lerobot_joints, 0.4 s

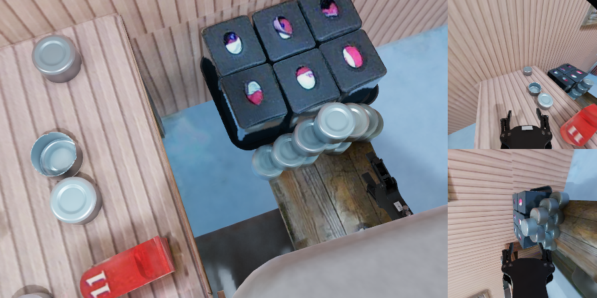R joints -48 38 -29 -96 128 -27 39, 204 -255 -40, 93 5 -37, -37 -2 -93, 70. L joints 44 16 -59 -120 -13 25 -68, 262 435 185, 77 -28 -57, -36 -93 -3, 70. Camera 128 73 862, 22 -8 -97, -32 -95 0
{"right_j1.pos": -48.2, "right_j2.pos": 38.4, "right_j3.pos": -29.3, "right_j4.pos": -95.6, "right_j5.pos": 128.0, "right_j6.pos": -26.8, "right_j7.pos": 39.3, "right_grip.pos": 99, "left_j1.pos": 44.1, "left_j2.pos": 16.2, "left_j3.pos": -59.5, "left_j4.pos": -119.6, "left_j5.pos": -12.6, "left_j6.pos": 25.0, "left_j7.pos": -68.4, "left_grip.pos": 100}

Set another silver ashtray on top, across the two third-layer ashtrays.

{"done": true}
